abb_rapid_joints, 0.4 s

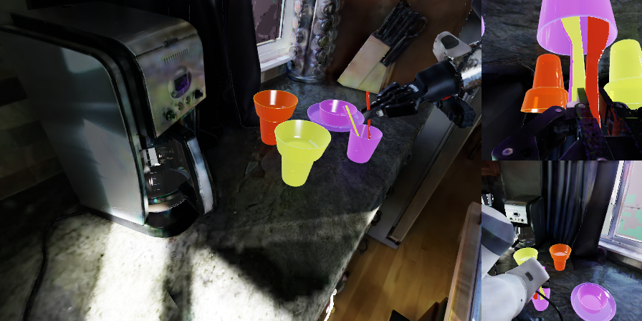R joints 4 -34 -35 -167 70 148 -123, 402 -86 144, 68 45 -58, -54 84 1, 16. Camera 258 540 422, 52 -60 -61, -75 -67 2
MoveAbsJ [3.5,-33.9,-35.0,-167.3,70.0,148.0,-123.4], vmax, fine, tool0;
g_MoveTo 16.0;

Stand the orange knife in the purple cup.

MoveAbsJ [5.6,-31.9,-37.0,-164.8,72.1,148.4,-124.8], vmax, fine, tool0;
g_MoveTo 0.0;
